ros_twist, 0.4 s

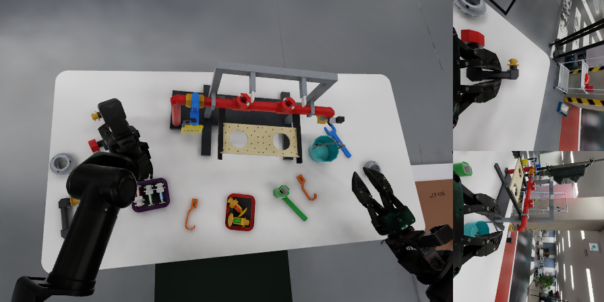R 403 -293 181, 92 38 -10, 38 -93 0, 28. L 605 379 34, 60 37 -71, 41 -90 -13, 18. Camera 306 191 850, 24 -17 -95, -7 -98 16

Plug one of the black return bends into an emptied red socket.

right_twist: {linear: {x: 0.000, y: 0.000, z: 0.000}, angular: {x: 0.00, y: 0.00, z: 0.00}}
right_gripper: {position: 0.029}
left_twist: {linear: {x: 0.002, y: 0.000, z: 0.004}, angular: {x: 0.00, y: 0.00, z: 0.00}}
left_gripper: {position: 0.000}
